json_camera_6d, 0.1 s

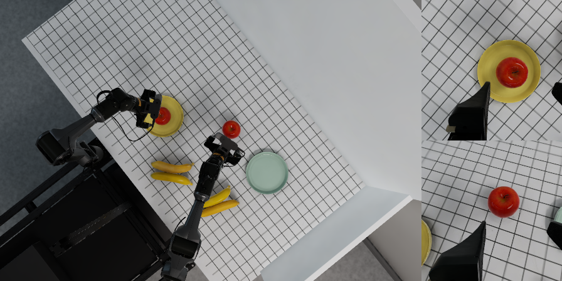R 61 10 1250, 27 -47 84, 83 55 4, 98. L -233 -116 1243, 34 11 93, -21 98 -4, 99. Camera 1368, 0 -4 -100
{"right": {"position": [0.061, 0.010, 1.250], "rotation": [0.482, -0.693, -0.536, 0.834, 0.550, 0.039], "gripper": 0.098}, "left": {"position": [-0.233, -0.116, 1.243], "rotation": [0.918, 0.181, -0.353, -0.208, 0.977, -0.038], "gripper": 0.099}}

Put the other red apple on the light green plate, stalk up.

{"right": {"position": [0.062, 0.001, 1.256], "rotation": [0.461, -0.702, -0.543, 0.840, 0.542, 0.012], "gripper": 0.100}, "left": {"position": [-0.233, -0.116, 1.243], "rotation": [0.918, 0.181, -0.353, -0.208, 0.977, -0.038], "gripper": 0.100}}
